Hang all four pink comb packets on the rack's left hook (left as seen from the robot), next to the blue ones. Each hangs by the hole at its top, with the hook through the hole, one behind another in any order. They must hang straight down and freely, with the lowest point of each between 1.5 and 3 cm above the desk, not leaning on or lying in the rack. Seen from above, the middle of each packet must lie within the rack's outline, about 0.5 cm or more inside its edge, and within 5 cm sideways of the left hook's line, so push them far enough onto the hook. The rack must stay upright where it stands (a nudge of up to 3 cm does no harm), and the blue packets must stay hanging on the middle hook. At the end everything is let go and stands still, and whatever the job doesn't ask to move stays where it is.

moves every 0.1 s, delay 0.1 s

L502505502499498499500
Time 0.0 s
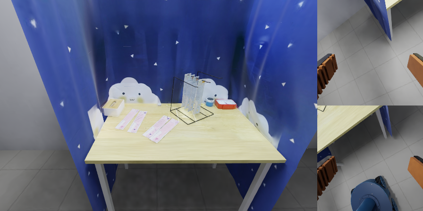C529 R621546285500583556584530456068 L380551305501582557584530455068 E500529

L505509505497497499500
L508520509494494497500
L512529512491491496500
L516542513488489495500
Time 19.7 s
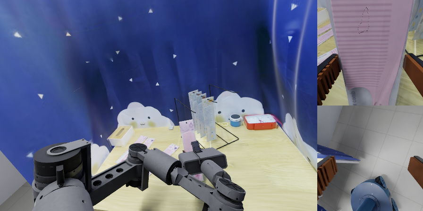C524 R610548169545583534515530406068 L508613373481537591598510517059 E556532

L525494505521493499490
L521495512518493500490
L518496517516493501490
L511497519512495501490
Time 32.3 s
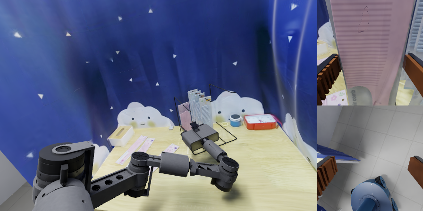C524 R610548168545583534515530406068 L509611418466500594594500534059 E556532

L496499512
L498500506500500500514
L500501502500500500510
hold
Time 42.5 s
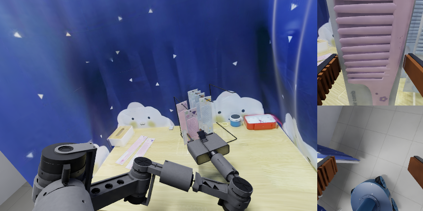C524 R610548168545583534515530406068 L515610398473499596596501527059 E556532

hold
L498502505
L497504509
L497503510
L497501510
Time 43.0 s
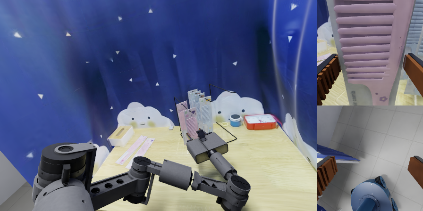C524 R610548168545583534515530406068 L514611401474499596596501526059 E556532

L496500516
L495499522
L494498523
L494499522
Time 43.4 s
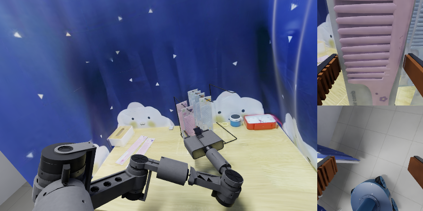C524 R610548168545583534515530406068 L512611408473499596596501527059 E556532

L495499519
L495499517
L495499514
L496500512
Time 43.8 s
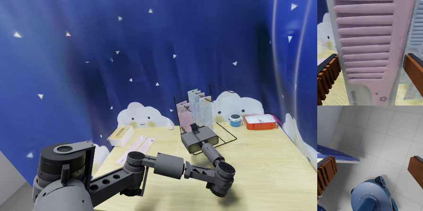C524 R610548168545583534515530406068 L510611416473499596596501527059 E556532

L499500506500500499514
L500500501500500500509
hold
hold
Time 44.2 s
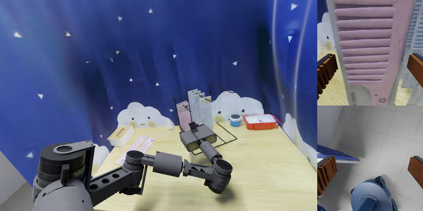C524 R610548168545583534515530406068 L509611418473499596596501527067 E556532

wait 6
L500500498
L501500495
L503500488
L504500482499500500500
L495502482493502501500
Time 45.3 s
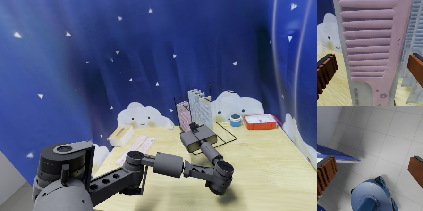C524 R610548168545583534515530406068 L509610415473499596596501527067 E556532

L486504484487503502500
L473506488481504504500
L467508489477505505500
L458510494473506505500
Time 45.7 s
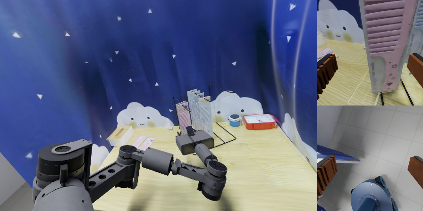C524 R610548168545583534515530406068 L505613408478517596597508521067 E556532

L452511497469507505500
L447512504468507505500
L445513509467508505500
L446513515468507503500
